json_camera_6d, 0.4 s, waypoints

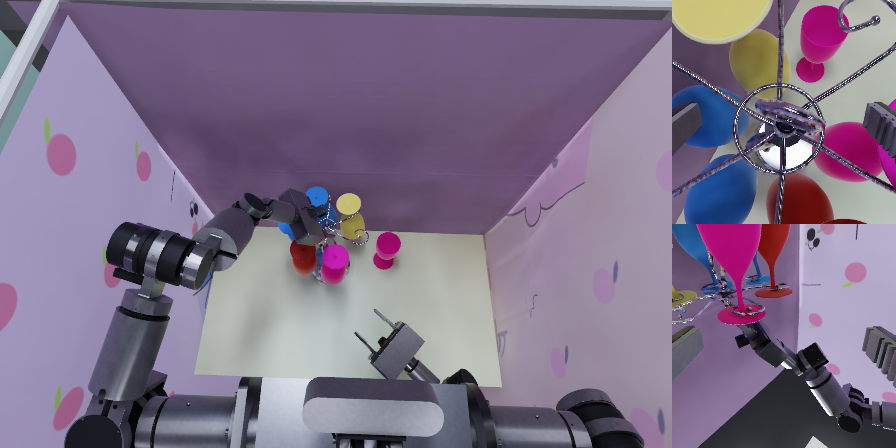R 91 285 1076, -73 -68 10, -67 67 -32, 78. L -30 -2 1083, 54 14 83, 40 83 -39, 78. Camera 1330, -1 -42 -91
{"right": {"position": [0.091, 0.285, 1.076], "rotation": [-0.148, 0.299, 0.943, -0.671, 0.671, -0.317], "gripper": 0.078}, "left": {"position": [-0.030, -0.002, 1.083], "rotation": [0.746, -0.540, -0.389, 0.396, 0.830, -0.392], "gripper": 0.078}}

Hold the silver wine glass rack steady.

{"right": {"position": [0.091, 0.285, 1.076], "rotation": [-0.149, 0.295, 0.944, -0.673, 0.668, -0.316], "gripper": 0.078}, "left": {"position": [-0.030, -0.002, 1.083], "rotation": [0.748, -0.538, -0.390, 0.394, 0.831, -0.392], "gripper": 0.063}}
